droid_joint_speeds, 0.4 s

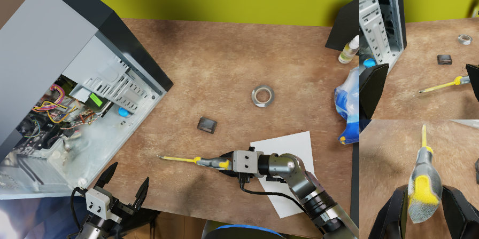R joints -25 -9 33 13 -1 3 52, 203 89 37, 0 93 -38, 100 0 1, 31. L joints 10 20 77 -39 -16 49 -83, 161 283 185, 90 -34 -28, -35 -94 3, 82. Camera 149 1 866, 19 24 -95, 6 -97 -24

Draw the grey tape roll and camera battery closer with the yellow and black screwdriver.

[-0.02, 0.03, 0.01, 0.19, -0.01, -0.15, -0.02, 1.00, 0.00, 0.00, 0.00, 0.00, 0.00, 0.00, 0.00, 0.00]
